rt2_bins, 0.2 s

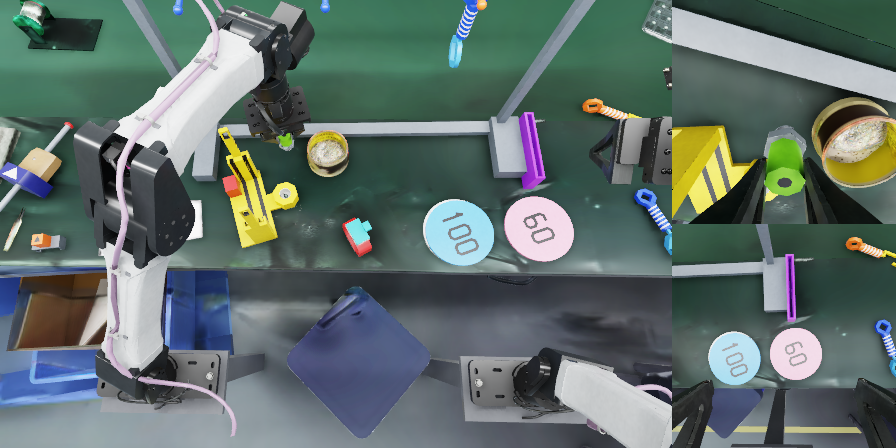R 281 -351 294, 45 3 -89, 0 -100 -3, 90. L 423 115 89, 2 -1 -100, 29 -96 2, 23. Camera 55 3 715, 30 2 -95, 2 -100 -2

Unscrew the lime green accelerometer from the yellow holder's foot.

0 128 128 128 128 128 128 0 128 128 122 128 129 129 255
